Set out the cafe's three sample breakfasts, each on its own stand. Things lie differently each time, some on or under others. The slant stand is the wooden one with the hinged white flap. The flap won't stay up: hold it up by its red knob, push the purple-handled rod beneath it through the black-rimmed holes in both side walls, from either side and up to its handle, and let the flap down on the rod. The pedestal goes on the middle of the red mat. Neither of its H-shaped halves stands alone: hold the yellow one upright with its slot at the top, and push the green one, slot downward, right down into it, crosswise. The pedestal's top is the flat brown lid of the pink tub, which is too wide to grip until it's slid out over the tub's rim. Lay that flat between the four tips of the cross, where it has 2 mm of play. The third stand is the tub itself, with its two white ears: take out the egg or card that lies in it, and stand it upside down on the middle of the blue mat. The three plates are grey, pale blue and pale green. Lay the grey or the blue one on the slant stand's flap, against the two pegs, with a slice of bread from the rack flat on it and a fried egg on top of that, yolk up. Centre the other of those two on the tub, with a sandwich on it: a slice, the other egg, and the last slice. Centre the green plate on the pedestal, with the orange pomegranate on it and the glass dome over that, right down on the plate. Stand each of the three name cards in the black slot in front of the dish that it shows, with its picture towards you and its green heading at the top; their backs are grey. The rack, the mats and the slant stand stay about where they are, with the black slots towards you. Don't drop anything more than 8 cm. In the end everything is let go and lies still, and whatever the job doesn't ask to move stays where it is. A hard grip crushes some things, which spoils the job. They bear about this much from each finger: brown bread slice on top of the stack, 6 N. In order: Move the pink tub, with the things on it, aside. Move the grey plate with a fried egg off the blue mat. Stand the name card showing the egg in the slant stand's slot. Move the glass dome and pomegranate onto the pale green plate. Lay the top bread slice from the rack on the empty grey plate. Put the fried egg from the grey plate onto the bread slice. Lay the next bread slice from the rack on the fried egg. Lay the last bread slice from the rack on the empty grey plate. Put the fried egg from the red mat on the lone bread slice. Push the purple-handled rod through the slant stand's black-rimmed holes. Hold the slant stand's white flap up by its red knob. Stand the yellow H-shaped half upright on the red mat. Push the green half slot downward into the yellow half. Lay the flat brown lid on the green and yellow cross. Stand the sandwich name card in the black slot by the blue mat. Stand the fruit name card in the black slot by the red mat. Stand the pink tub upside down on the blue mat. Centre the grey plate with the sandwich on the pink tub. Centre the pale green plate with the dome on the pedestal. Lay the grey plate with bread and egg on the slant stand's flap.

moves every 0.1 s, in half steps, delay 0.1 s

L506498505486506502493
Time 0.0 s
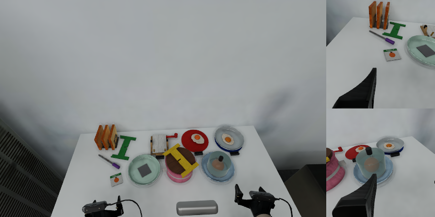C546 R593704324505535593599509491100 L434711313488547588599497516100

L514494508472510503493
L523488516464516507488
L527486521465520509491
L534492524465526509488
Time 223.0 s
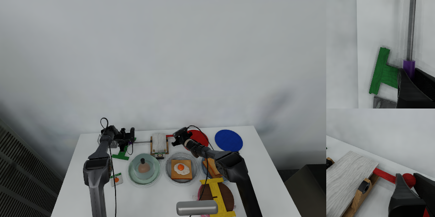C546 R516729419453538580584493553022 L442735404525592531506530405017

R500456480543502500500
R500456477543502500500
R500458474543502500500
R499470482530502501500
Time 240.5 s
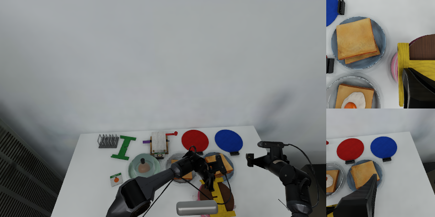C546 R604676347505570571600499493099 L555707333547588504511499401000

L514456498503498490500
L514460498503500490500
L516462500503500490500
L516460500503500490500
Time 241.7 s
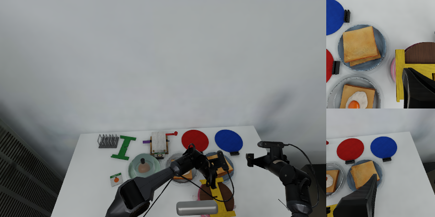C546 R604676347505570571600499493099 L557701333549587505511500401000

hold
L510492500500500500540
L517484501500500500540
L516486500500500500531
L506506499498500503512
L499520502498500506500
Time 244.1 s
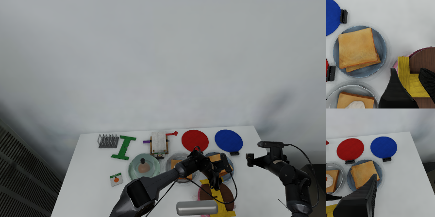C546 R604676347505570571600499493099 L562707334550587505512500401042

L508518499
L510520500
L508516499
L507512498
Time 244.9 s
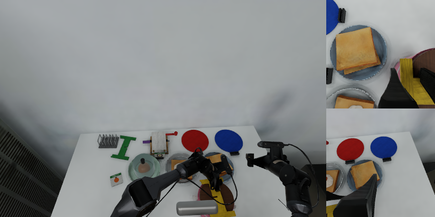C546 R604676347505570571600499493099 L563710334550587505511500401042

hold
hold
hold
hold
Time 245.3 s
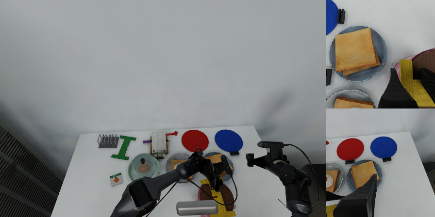C546 R604676347505570571600499493099 L563710334551586505511499401042

hold
L500500500500500500460
L500500500500500500460
L500500500500500500473
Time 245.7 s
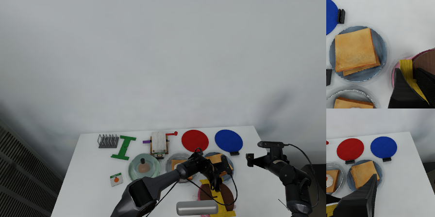C546 R604676347505570571600499493099 L563710334551586505511499401024

L500500500500500500482
L500500500500500500482
L500500500500500500482
L499488502
L499476502
L497450500
L497426500
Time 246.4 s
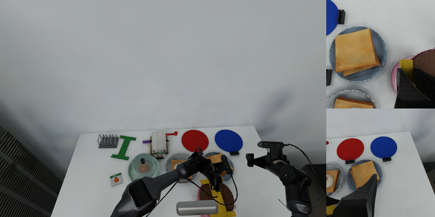C546 R604676347505570571600499493099 L563709334551586505511499401019

L494438501
L494460501
L492480501
L493484502
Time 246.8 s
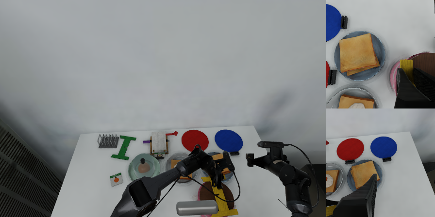C546 R604676347505570571600499493099 L564703333551586504510499401019

L496484502
L496482502
L496484502
L497486500
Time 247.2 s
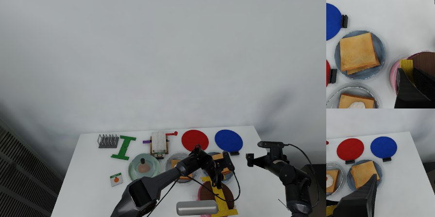C546 R604676347505570571600499493099 L563702334550586504511499401019

L499490502
L500494500
hold
hold
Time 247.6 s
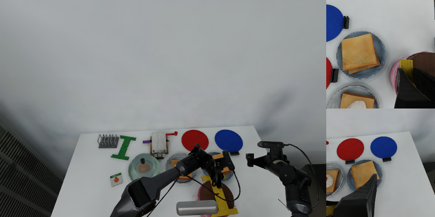C546 R604676347505570571600499493099 L563701334551586505511499401019

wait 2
L479488504490486500490
L458474505480474497490
L449470511472466493490
L449474516468462493490
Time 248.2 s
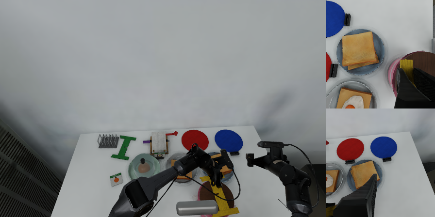C546 R604676347505570571600499493099 L560697333551586505518495402019

L460484519466460491490
L465492519465460493490
L470494519465462490490
L471496521465462490490
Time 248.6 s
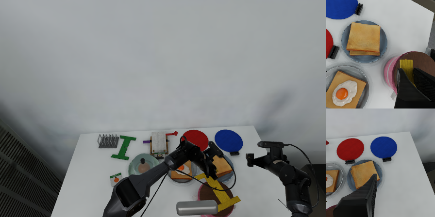C546 R604676347505570571600499493099 L553693337554584503539478410019

L474496520465462490490
L474496523466462491490
L476496524466462491490
L479498524466462491490
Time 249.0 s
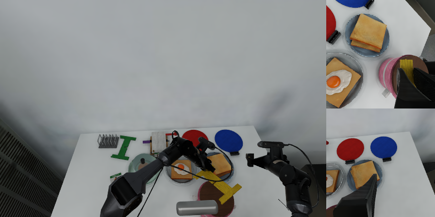C546 R604676347505570571600499493099 L549691341558581501555462425019

L479500524465462490490
L480500525465462490490
L482500526465462490490
L483500528466462491490
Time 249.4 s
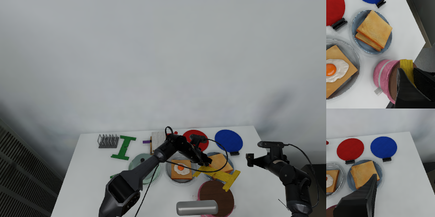C546 R604676347505570571600499493099 L546690345562579500566448446019

L483502528466462491490
L483504528466462491490
L485506529465462490490
L485508532465462490490
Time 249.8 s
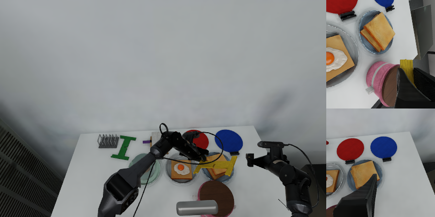C546 R604676347505570571600499493099 L544689349565576501573438470019

L489510534466460489490
L489514534466460491490
L490516538466460491490
L491518541466460491490
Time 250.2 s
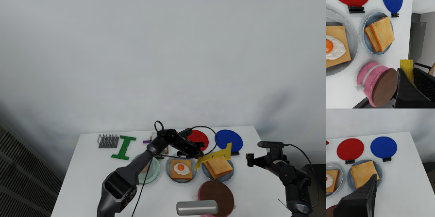C546 R604676347505570571600499493099 L541688353568573502573432497019

L494520543466460489490
L496516545467458490490
L496514545469458488490
L496514548469458488490
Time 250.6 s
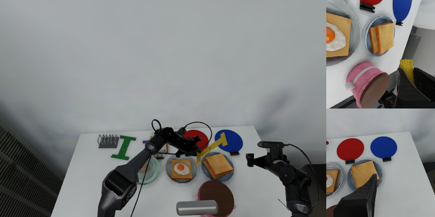C546 R604676347505570571600499493099 L540689358570571505568431524019

L496516548469460488490
L497518549469460488490
L497518549467460490490
L499518550467458490490
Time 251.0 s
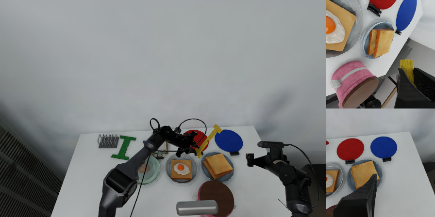C546 R604676347505570571600499493099 L539690364572569508557434549019

L501520551469458488490
L499522553470458489490
L501524554470460489490
L503524555470460489490
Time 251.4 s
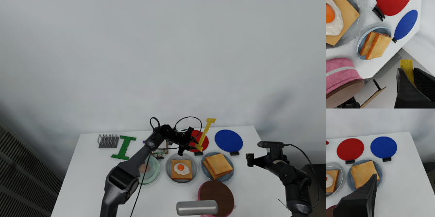C546 R604676347505570571600499493099 L540692370573567513541442571019

L507530556467458490490
L511534557467458490490
L520542562469460491490
L528550565471460492490
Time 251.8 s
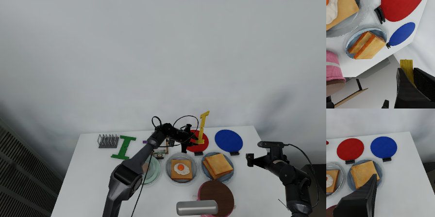C546 R604676347505570571600499493099 L542695377573566517521455587019

R473490512498498503495 L519542548481472495490
R447480522498496506495 L508530529490484497490
R439476526498496509492 L503518512
R435484528498498509492 L503510510
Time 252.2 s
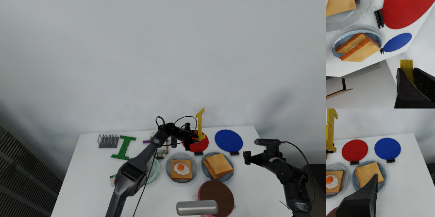C546 R598674349502570571600502495094 L544700383572567520507464593019

R428490530497498510492 L503510510
R432494528495498509492 L503510510
R431496533498498509492 L502510507
R429500536498496509492 L502508504
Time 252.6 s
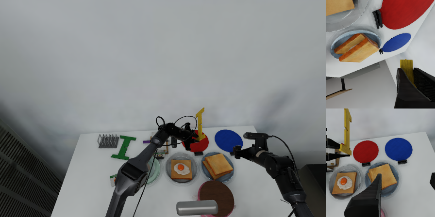C546 R587673354496572569600508497082 L544700384572566521506464593019

R433498534501496508492 L502504501
R430498537501498508492
R426498539501496508492
R430498537501496508492
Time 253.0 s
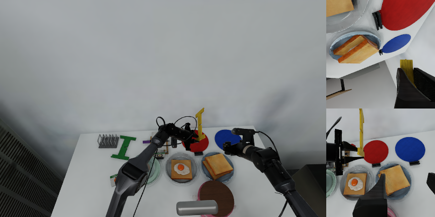C546 R575674359491574567599513500070 L544701385572566521506464593019

R429500539503496510492
R429502539503496510492
R433504537503496510492
R453500527503498505492
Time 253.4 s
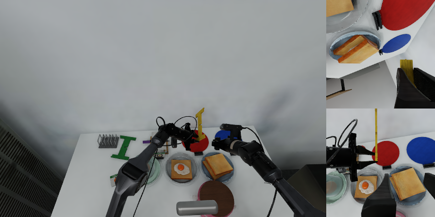C546 R564675365485574566598519501059 L544701385572566521506464593019

R462500523503498502492
R467502523503496502492
R469502524503496502492
R471502521503496502492
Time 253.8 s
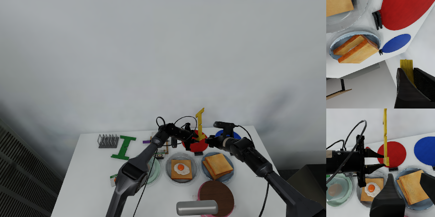C546 R558676369483574565598521502047 L544701385572566521506464593019

R472500516503498502492
R475500513503498502492
R479500511503498502492
R482498514503498502494
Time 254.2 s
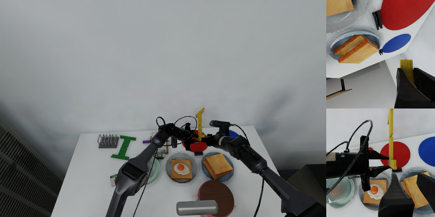C546 R554678371481574565597523502035 L544701385572566521506464593019

R482498514
R483496509
R486496505
R492494504
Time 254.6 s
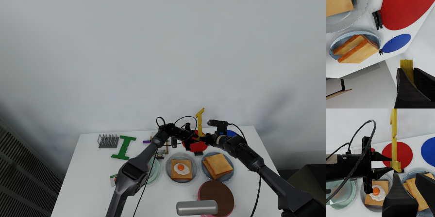C546 R552678373481574564597523503031 L544701385572566521506464593019

R495494503
R495494503
R495494503
R495496503
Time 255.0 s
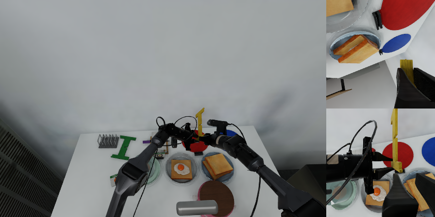C546 R552678373480574565597523503031 L544701385572566521506464593019

R496496502
hold
hold
hold
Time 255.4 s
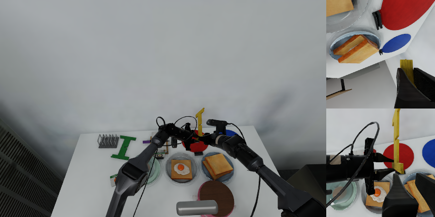C546 R551678373480573566597523504031 L544701385572566521506464593019

hold
R497514513
R496524522
R495528526502502501500
R496526525
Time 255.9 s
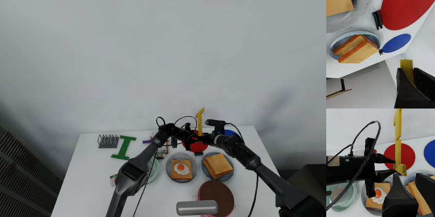C546 R550680375480573566597523504031 L544701385572566521506464593019

R500524520
R502524517
R505522514
R507518508
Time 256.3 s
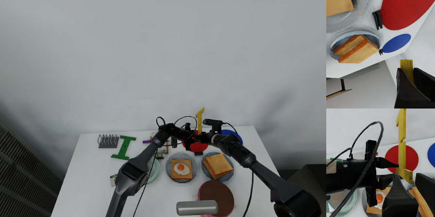C546 R548682379479572566597524504031 L544701385572566521506464593019

R507516508
R505516509
R506520512
R508516509
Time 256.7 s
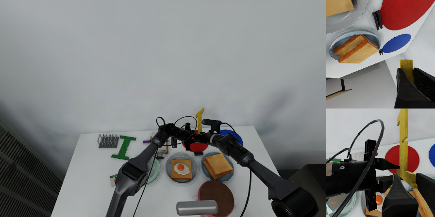C546 R547684380479572566597524505031 L544701385572566521506464593019

R509510505
R509506502
R510506500
R510506500
R510506500
R507506501
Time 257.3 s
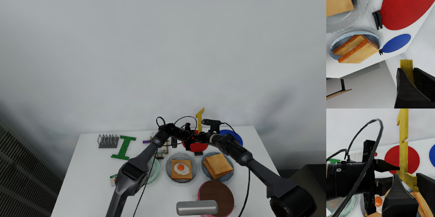C546 R548685381480572566597524504031 L544701385572566521506464593019

R504504498498502499469
R501504498498502499469
R501504498498500499484
R500502497498500499495
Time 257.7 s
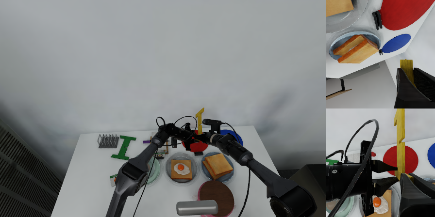C546 R549686381481572567597523503006 L544701385572566522506464593020

R500502497498500499495
R500502497500500500495
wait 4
L500498500500500500516
L500498500500500500516
L500498500500500500513
R499494502
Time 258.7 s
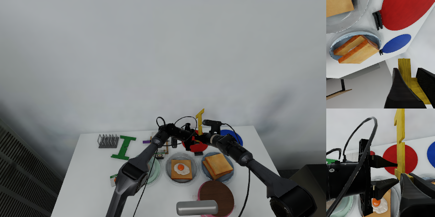C546 R549687381481573566597523502006 L544701385572566521506464593034

R498492503
R498494503
R498494503
R498494503 L490492500
R498494503 L481484498
R498494503 L468474493
R499494502 L457466487
L445460485
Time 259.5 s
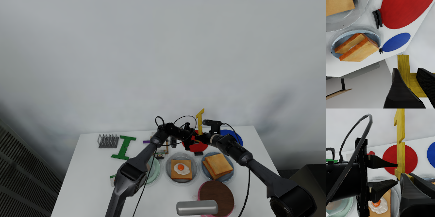C546 R549686381481573566597523503006 L543698384572566521506463593034

L441460484
L459474488
L478490493
L491500495
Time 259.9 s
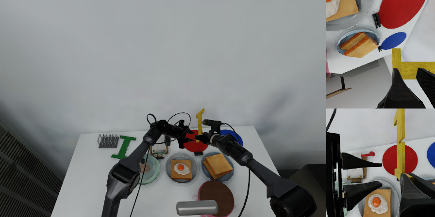C546 R549686381481572566597523503006 L535692383572566522505463593034

L495506493
L495506493
L494506495
L495502496
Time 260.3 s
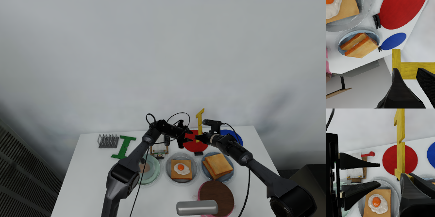C546 R549686381481572566597523503006 L535692382572566522505463593034

hold
hold
hold
hold
